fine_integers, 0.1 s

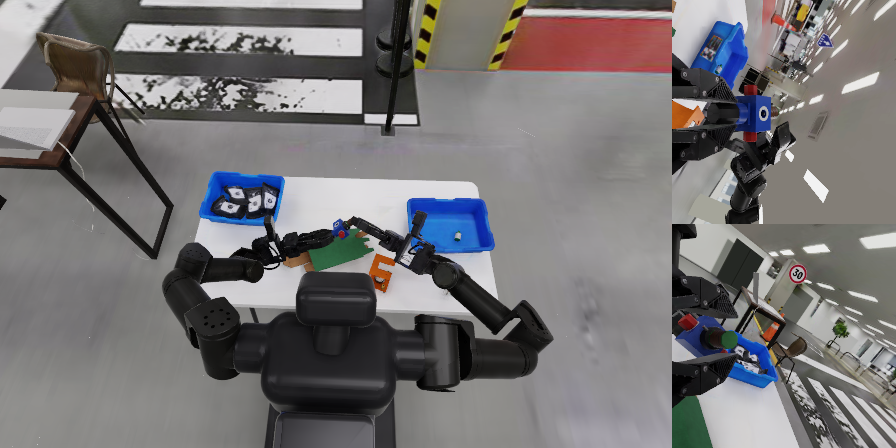R 462 -61 291, 57 81 -12, 41 -41 -82, 42. L 435 29 228, 17 -96 22, -90 -6 44, 25. Camera -150 -28 1323, 50 3 -86, 5 -100 -1
46205,-6084,29084,-17738,68,-9000,4189,43462,2893,22814,12822,-6393,10728,2491

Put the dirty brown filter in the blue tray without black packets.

46923,-5102,28666,-17738,107,-8930,3745,43466,2894,22835,12831,-6384,10733,0
